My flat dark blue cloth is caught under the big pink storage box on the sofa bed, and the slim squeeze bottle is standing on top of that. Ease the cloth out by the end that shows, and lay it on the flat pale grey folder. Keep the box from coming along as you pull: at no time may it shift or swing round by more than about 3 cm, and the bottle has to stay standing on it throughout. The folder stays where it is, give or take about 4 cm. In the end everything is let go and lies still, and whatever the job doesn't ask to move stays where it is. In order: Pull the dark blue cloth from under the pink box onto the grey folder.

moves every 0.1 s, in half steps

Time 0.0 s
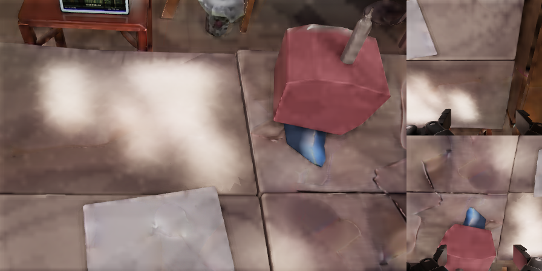C553 R609610336498587549400501493088 L397613323498588547400500496087

R499510506498494498460 L516504505500500496460
R501518512496490498460 L531510513501500494460
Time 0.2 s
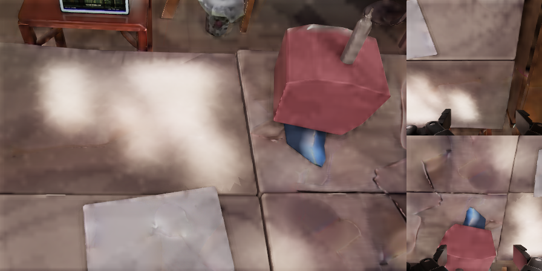C553 R609610336498587549400501492088 L398613324499588547400501496087

R502542524495476493460 L568520526499498486460
R505562537491466491490 L599530539500498480490
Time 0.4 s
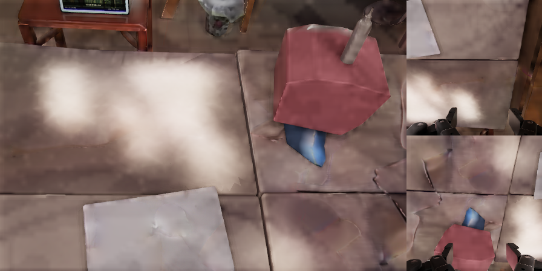C553 R609612337497588548401502489066 L401614325501588547400503495066

R506586551487452487465 L640542554498496472460
R507606561483442484481 L671552567497496466460
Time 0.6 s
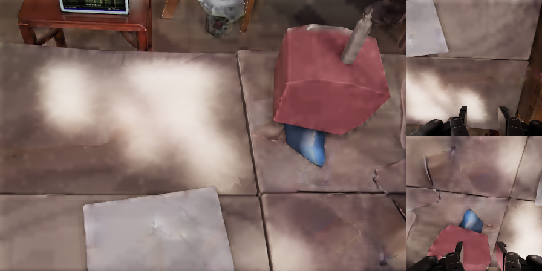C553 R609617340494589546402504480048 L408616328505588547400508495047

R506618569481436482491 L694558575497494462460
R508626573482430480491 L708564580498494460460
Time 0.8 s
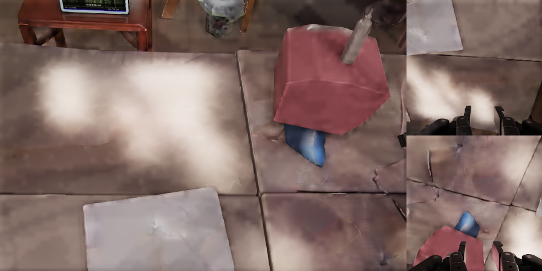C553 R610623344492591541406507467039 L419620333511588547402516494028

R507630575482428480500 L714566581498494458465
R507632575482428480500 L718566581498494458479
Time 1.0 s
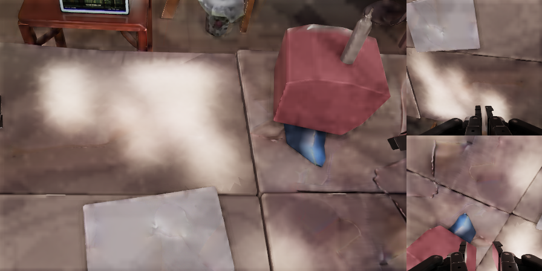C553 R610631349490593536412509453038 L432623338518586547403525492008

R507634575480428480500 L718566581498494458491
R507634575480428480500 L720566582498494458493
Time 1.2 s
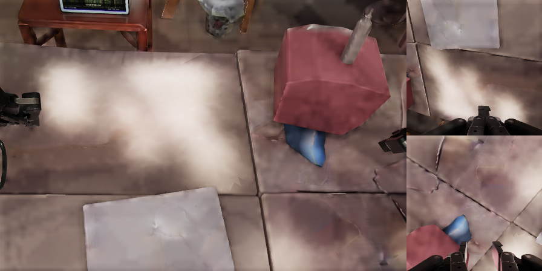C553 R611639353489594531421510440038 L445627343525585547406533491000

R507634575480426480500 L720566582498494458500
R507632575480426480500 L720566582496494457500
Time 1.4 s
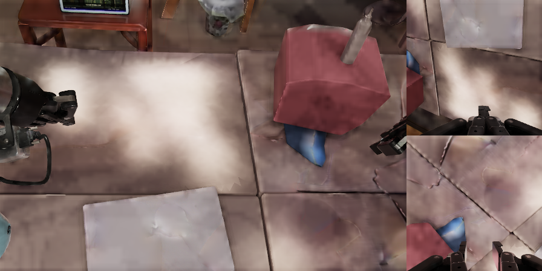C553 R611647358489596525431511428038 L458631348532582547410541489000

R507630577482426480500 L720566582496494455500
R507630577482426480500 L718566581496494455500
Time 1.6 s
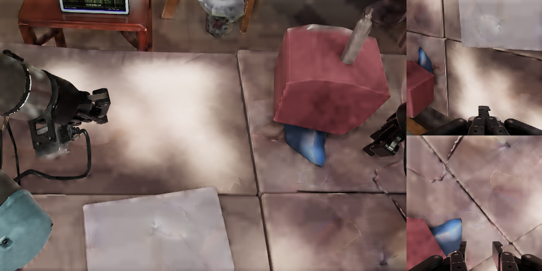C553 R612655362489598519444510418038 L472635353539579547414549488000

R507628575482426480500 L718566581498494456500
R507626575480426478500 L718566583498494456500
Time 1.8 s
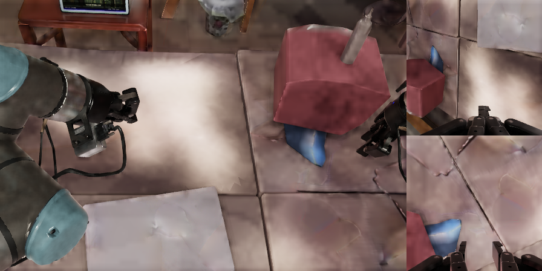C553 R612663367491599514458509410038 L484639358545576547419557486000

R508612565480426478500 L720564584498496456500
R507598555480428478500 L720564584498496458500
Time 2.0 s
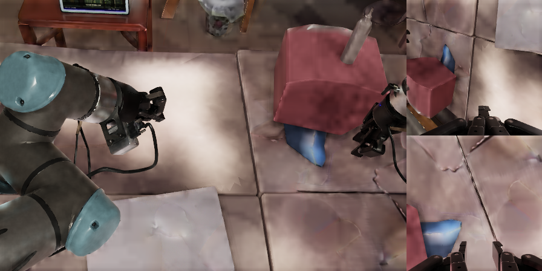C553 R613670371493599509472506404038 L498643363552571547425564485000

R507596553483436482500 L718564583498496458500
R507598553485446485500 L718564583498494458500
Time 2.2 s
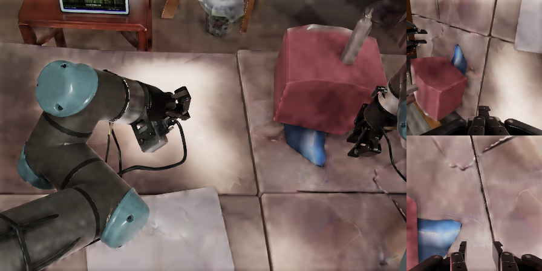C553 R613675374497600504486503401038 L511647369557567547431571484000

R505614559491462489500 L718564583498494456500
R505630563495476493500 L718564583498494456500
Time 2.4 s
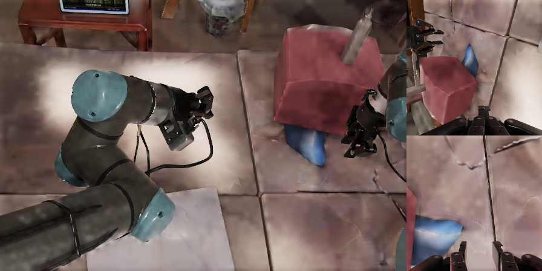C553 R614682377499600501496501400038 L524650374562562548438576483000

R503644562496486496500 L718564583498494456500
R503652560498494498500 L718566583498494456500
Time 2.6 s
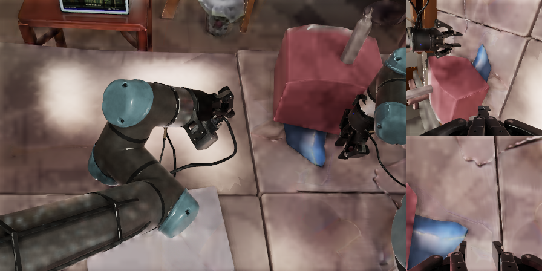C553 R614690381500600501499501400038 L537654379567556549445582482000

R501644554 L712564581498494452500
R500634546 L706562578499492446500
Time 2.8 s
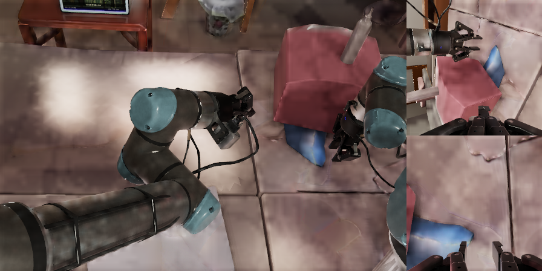C553 R614699385500600500500500400038 L550658384572549549454587481000

R499606534 L702566582498494458500
R500580526 L701570586499496470500
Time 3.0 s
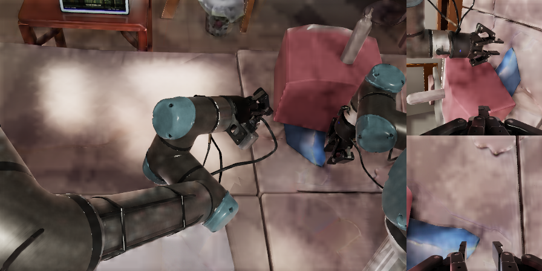C553 R614706387500600500500500400038 L562661389576542550463591480000

R501552516 L698578596500498482500
R499532510 L696582604499500492500
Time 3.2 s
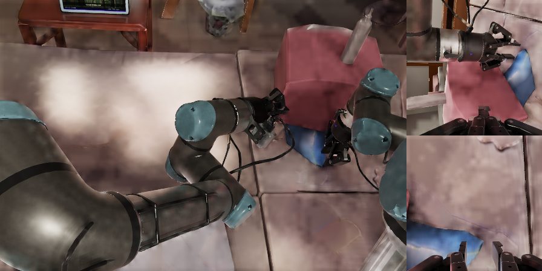C553 R614710388500600500500500400038 L574665395577538551468592480000

R499516506 L674580600
R500508504 L655574592
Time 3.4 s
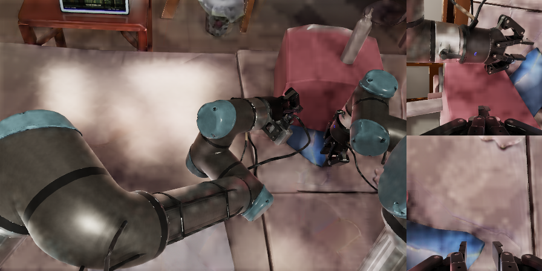C553 R614711388500600500500500400038 L585670402578538551468593479000

R500504502 L618560573
L590546554
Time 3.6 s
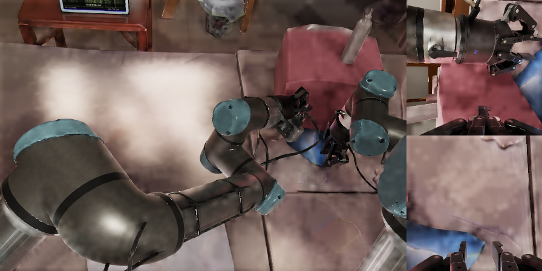C553 R614711388500600500500500400038 L593674406578538550468593479000

L557532533
L534520519
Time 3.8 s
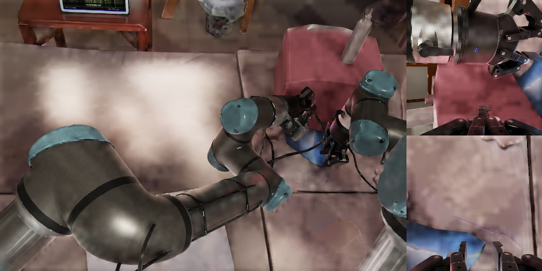C553 R614711388500600500500500400038 L597676409578538550468593479000

L517512510
L510508505
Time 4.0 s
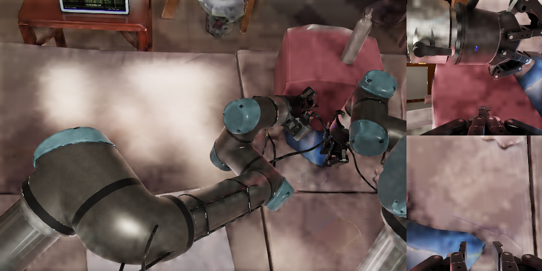C553 R614711388500600500500500400038 L598677410578538550468593479000

L504506502
L504504500
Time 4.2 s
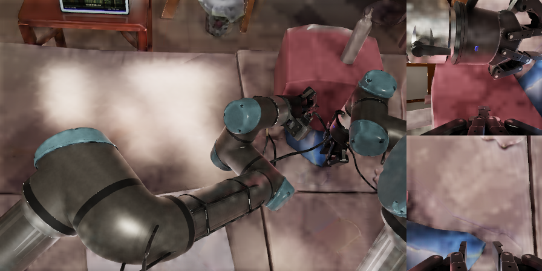C553 R614711388500600500500500400038 L598677410578538550468593479000

hold
hold
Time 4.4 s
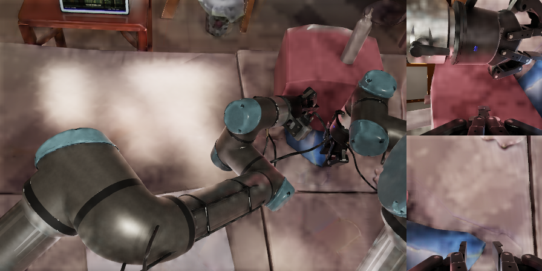C553 R614711388500600500500500400039 L599677410578538550468593479000

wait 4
R498516500 L517508514
R496530500500498502500 L536516527502500498500
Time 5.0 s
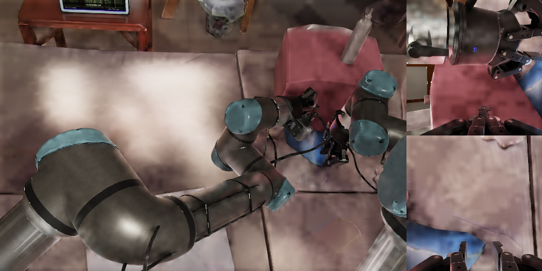C553 R614711389500600500500500400039 L599678410578538550468592479000

R496540500 L545520534
R496544498 L551522537
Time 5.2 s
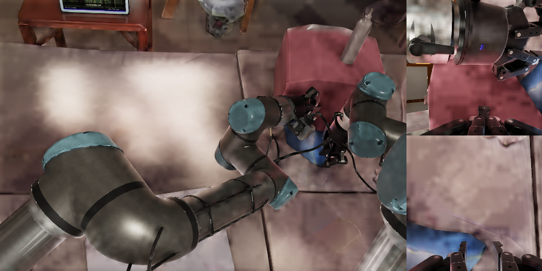C553 R614714389500600500500500400039 L602679412578537550469593480000

R498536498 L542518530
R498528498 L532514523
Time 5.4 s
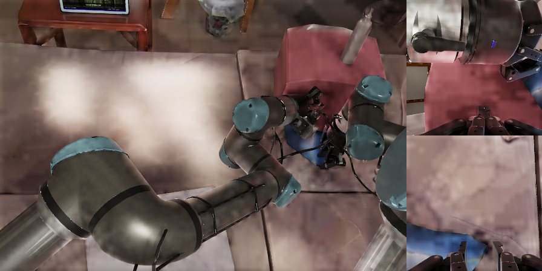C553 R614716389500600500500500400039 L605680414578537551469593480000

R500520498 L519510514
R500512498 L511506509
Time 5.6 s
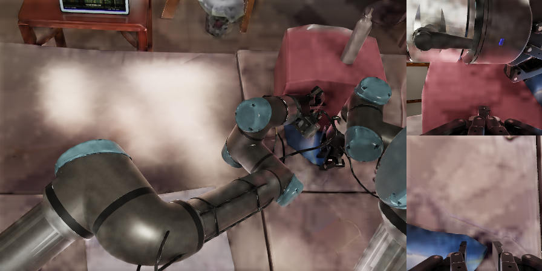C553 R614717389500600500500500400039 L606681415578537551469593480000

R500508498 L506504505
R500506498
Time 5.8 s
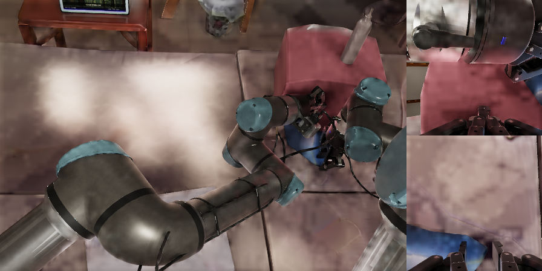C553 R614717389500600500501500400039 L607681416578537551469593480000

R500506498
R500506498
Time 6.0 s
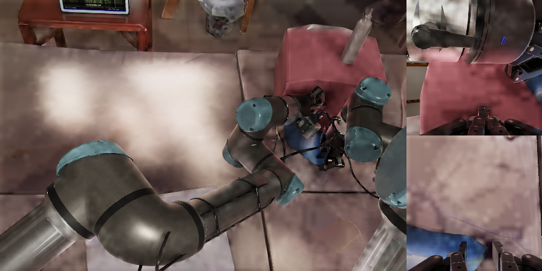C553 R614717389500600500501500400039 L607681416578537551469593480000

R500506498
R500506498
R500506498498500500462
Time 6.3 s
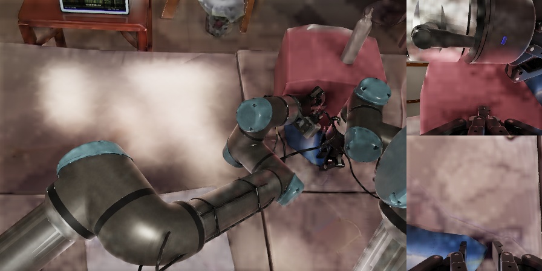C553 R614717389500600500501500400039 L607681416578537551469593480000

R500504498498500500462
R500504498498500500462
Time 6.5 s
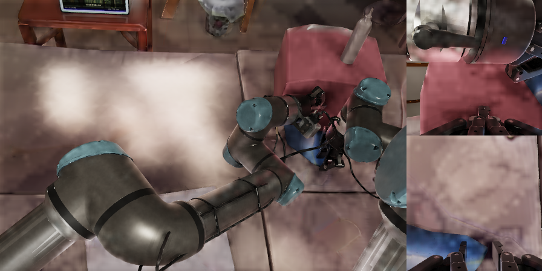C553 R614717389500600501501501400033 L607681416578537551469593480000

R500504498
R498504496498500500473
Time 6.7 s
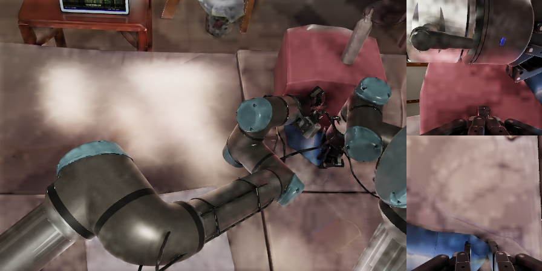C553 R614717389500600500501500400027 L607681416578537551469593480000

R498504496498500500474
R498504496498500500474
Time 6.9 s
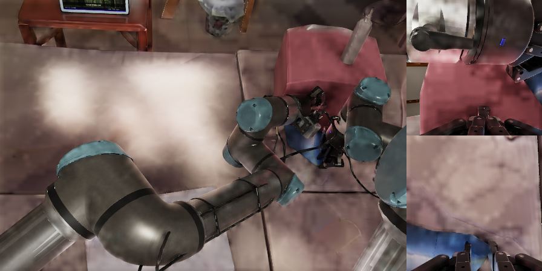C553 R614717389500600500501500400027 L607681416578537551469593480000

R498504496
R498504496
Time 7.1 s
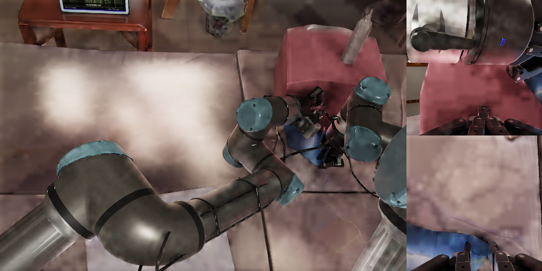C553 R614717389500600500501500400026 L607681416578537551469593480000

R498504496
R498504496
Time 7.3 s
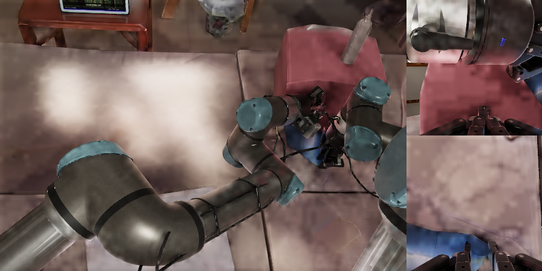C553 R614717389500600500501500400026 L607681416578537551469593480000

R500504496
R500504496
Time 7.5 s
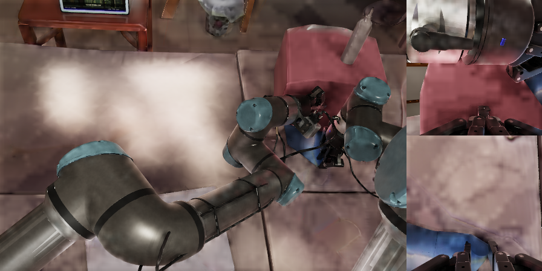C553 R614717389500600500501500400026 L607681416578537551469593480000

R500504496
R500504496
R498504496
R498504496
R500500500
hold
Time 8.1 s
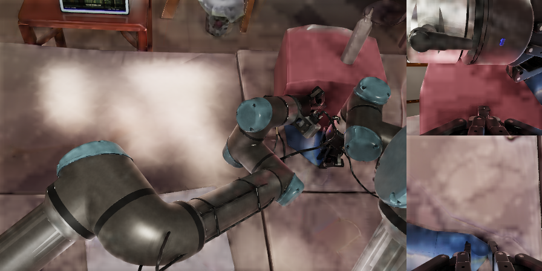C553 R614717389500600500501500400026 L607681416578537551469593480000

R500498500
hold
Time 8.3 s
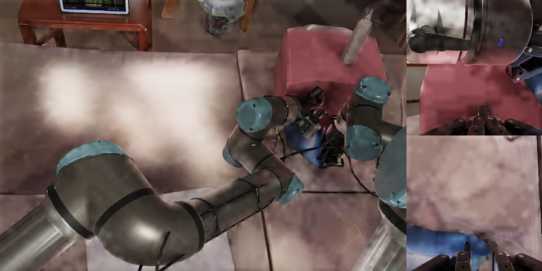C553 R614717389500600500501500400026 L607681416578537551469593480000

hold
hold
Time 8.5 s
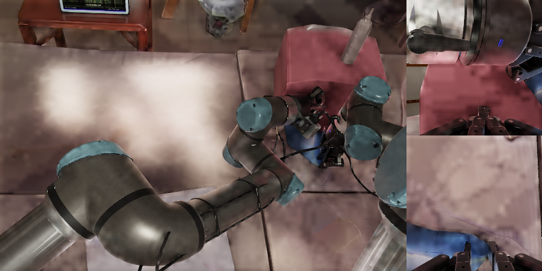C553 R614717389500600500501500400026 L607681416578537551469593480000

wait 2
R500500498
R501498494
R501494488
R499492484
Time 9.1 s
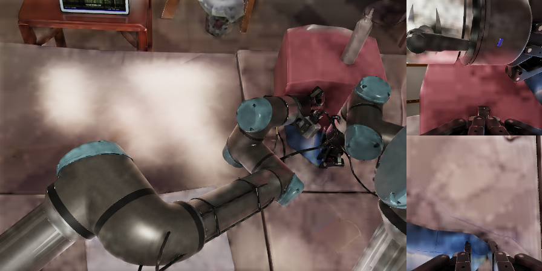C553 R614716389500600500501500400026 L607681416578537551469593480000

R500490478502500500490
R500488474
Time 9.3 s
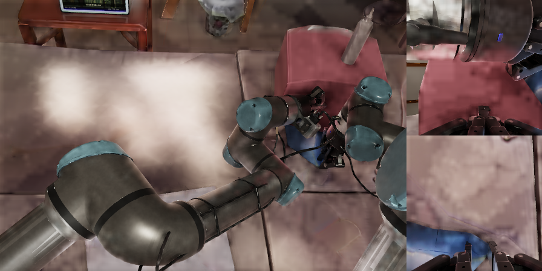C553 R613716387500600500501500400025 L607681416578537551469593480000

R501488470
R501486468
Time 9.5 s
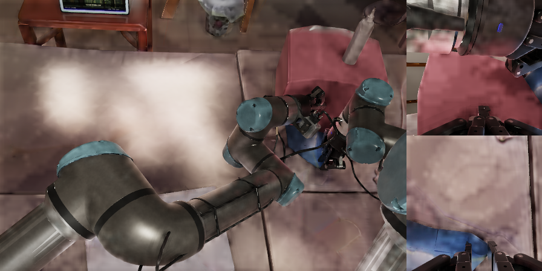C553 R613715386500600500501500400024 L607681416578537551469593480000

R501488464
R502488460
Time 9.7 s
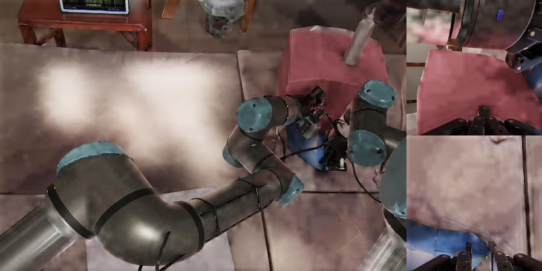C553 R613714384500600500501500400024 L607681416578537551469593480000

R501490462
R501492466
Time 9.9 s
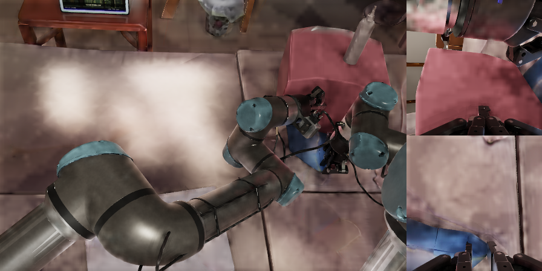C553 R614714381500600500501500400023 L607681416578537551469593480000

R500496476
R499496484
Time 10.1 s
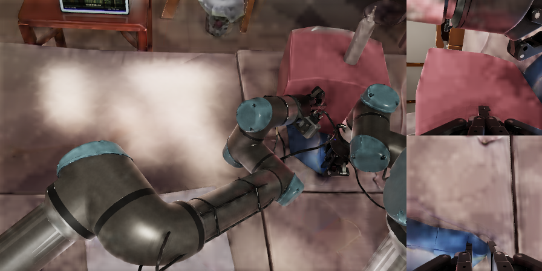C553 R614714380500600500501500400023 L607681416578537551469593480000

R501498492
R500498496
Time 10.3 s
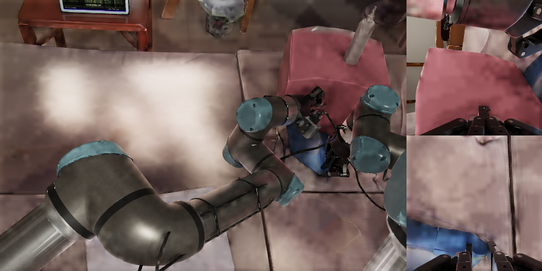C553 R613713379500600500501500400023 L607681416578537551469593480000

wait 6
R500500500500502504490 L507500495
R498500500499502510490 L511500487
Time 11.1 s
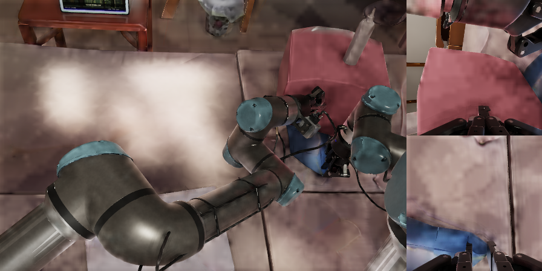C553 R614713379499600501500501400023 L607681416578537551469593480000

R498500500499502516490 L532500483500502502500
R498500500498502522490 L548500480500506502500
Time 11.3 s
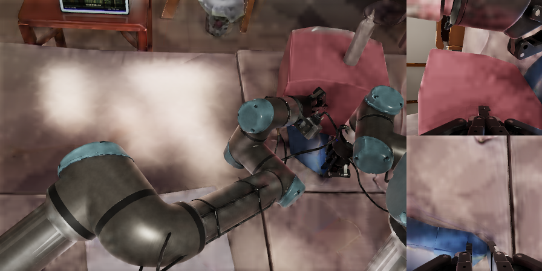C553 R613713379496600500500500400023 L608681415578537550469593480000

R498500502498500524490 L560500483498508502500
R498500500498500524490 L565506488498510502500
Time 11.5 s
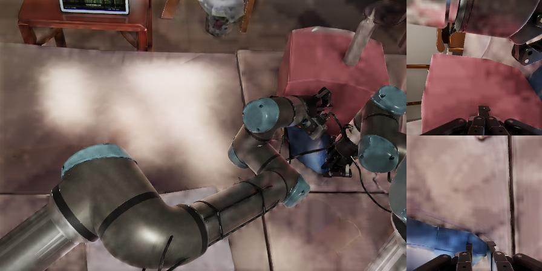C553 R613713379491600500500500400023 L612680414579537549468593480000

R498502500498500518490 L561508495498508502500
R498502500499500512490 L552508501498506502500
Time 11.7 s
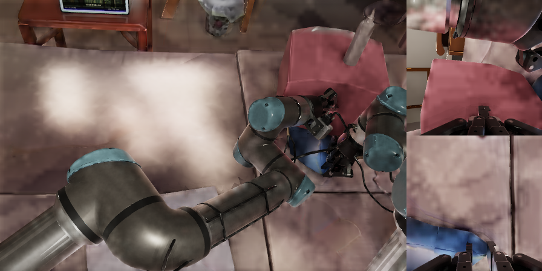C553 R613713379487599500500500400023 L615680413579537548468593481000

R498502500499500508490 L542508506
L533508509
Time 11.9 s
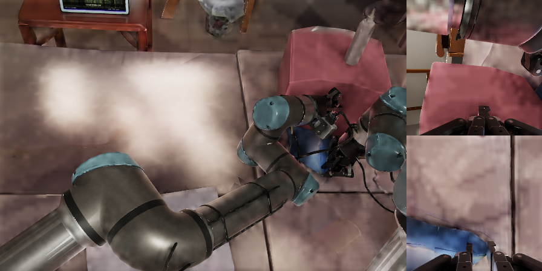C553 R613713379485599500500500400022 L618680414580538547468593481000

L523510508
L517510508
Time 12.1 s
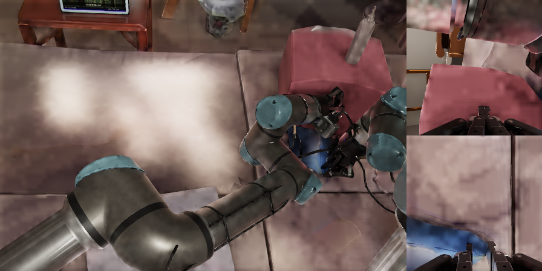C553 R613713379484599500500500400022 L620680414580538547467593481000

R499502492 L512510505
R499500484 L506510503
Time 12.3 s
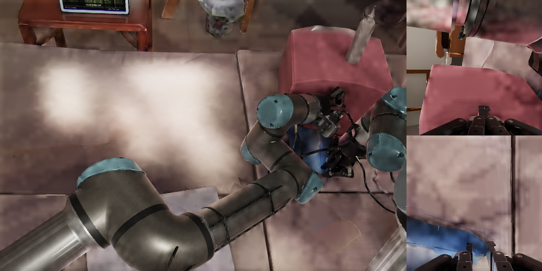C553 R613713379484599500500500400022 L620680415580538547467593481000

R497498470 L504508500
R496496459 L502510500
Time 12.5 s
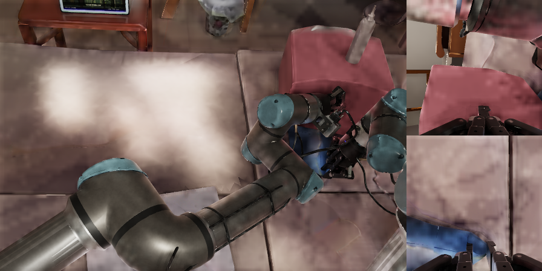C553 R613713377484599500500499400022 L621680415580538547467593481000

R496494451 L502510498
R495494447 L500510498
